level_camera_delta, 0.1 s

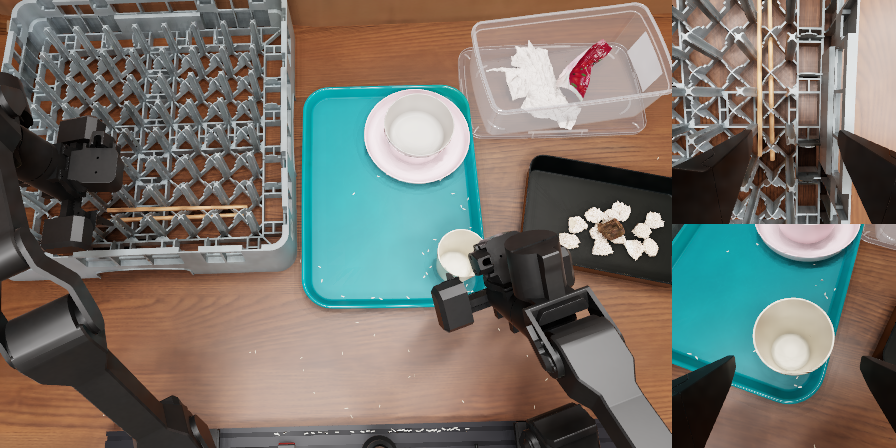R 194 782 209, -21 79 57, 94 0 34, 86. L -341 749 301, 25 97 0, 3 -1 -100, 58. Camera 911, -1 94 34, 100 2 0

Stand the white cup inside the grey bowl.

R500499501500501500499 L500500500500500500501
